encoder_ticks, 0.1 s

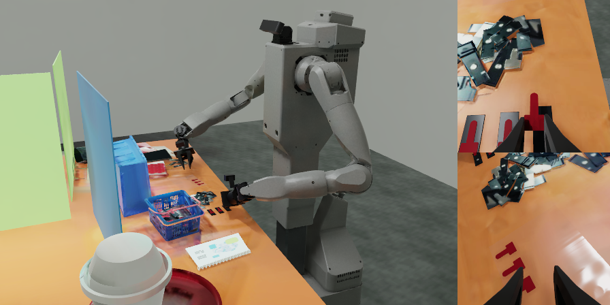R joints -8 -56 31 93 -28 -19 58, 485 -242 78, 8 78 -62, 93 -29 -24, 27. L joints -8 38 -21 -103 -1 5 58, 401 115 36, 11 -82 -56, -99 -8 -8, 18. Camera 954 1706 883, -32 -88 -34, -94 34 0
1954,1416,2395,3109,1724,1831,2710,27,1959,2477,1807,876,2040,2102,2709,18

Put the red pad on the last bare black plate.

1954,1416,2395,3109,1724,1831,2710,28,1948,2484,1813,876,2047,2097,2711,13
